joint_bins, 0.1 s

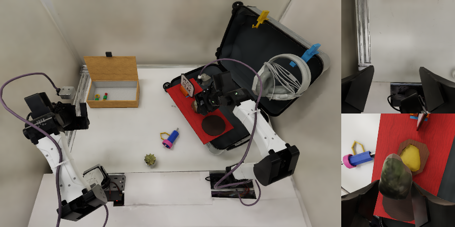R joints 19 76 74 -51 -14 -12, 292 -166 221, 47 42 -77, 61 -79 -6, 53. L joints 30 55 76 -73 18 22, 191 368 278, 67 2 -74, 3 -100 -1, 80. Camera -180 5 950, 52 -2 -86, -2 -100 2

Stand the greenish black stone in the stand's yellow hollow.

126 128 127 129 128 127 39 128 128 128 128 128 128 237
